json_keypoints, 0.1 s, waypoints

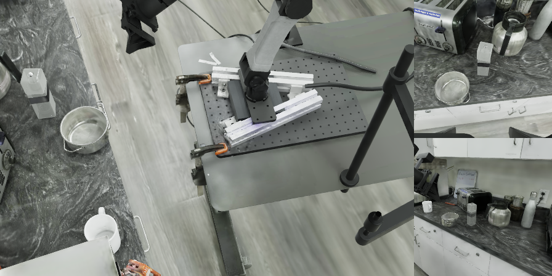R 335 -8 437, 80 -1 -59, 3 -100 6, 74. Camera 321 874 1334, -11 -53 -84, -98 19 0
{"arm": {"points": [238.2, -6.7, 508.1, 333.2, 38.8, 434.0, 336.1, -54.7, 439.5]}}

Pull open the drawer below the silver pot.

{"arm": {"points": [224.3, -19.0, 461.2, 308.7, 27.1, 375.5, 325.1, -63.2, 394.3]}}
